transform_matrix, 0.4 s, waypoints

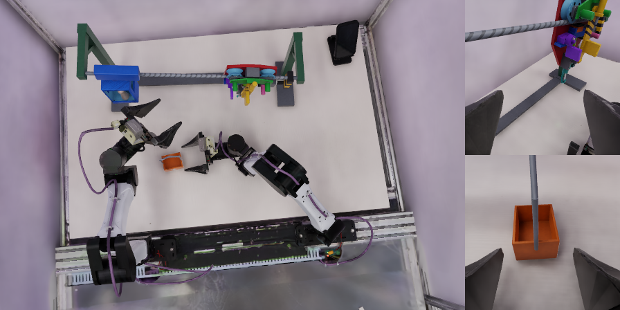R 301 145 36, -5 100 2, 100 5 1, 79. L 381 164 316, 59 -77 22, -79 -61 1, 85. Camera 40 21 1391, 19 -3 -98, -10 -99 1
right matrix: -0.006 0.999 -0.051 0.301 -0.017 0.051 0.999 0.145 1.000 0.007 0.016 0.036; gripper: 0.079
left matrix: -0.132 -0.793 0.594 0.381 0.181 -0.609 -0.772 0.164 0.975 0.006 0.224 0.316; gripper: 0.085

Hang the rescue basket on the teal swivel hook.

right matrix: 0.000 0.993 -0.118 0.298 0.014 0.118 0.993 0.181 1.000 -0.001 -0.014 0.025; gripper: 0.068
left gripper: 0.086
